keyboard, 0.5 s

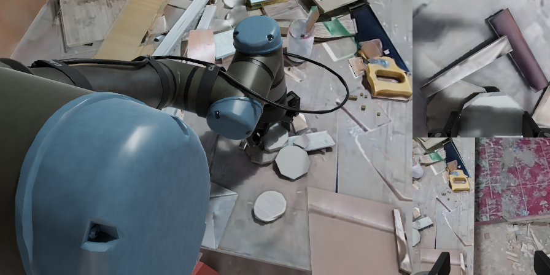R 383 337 205, 10 88 46, 97 2 -24, 88. L 56 741 410, 10 99 -3, 83 -7 55, 68. Camera 767, -11 86 49, 99 13 0

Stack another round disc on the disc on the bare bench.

L> r41 x9
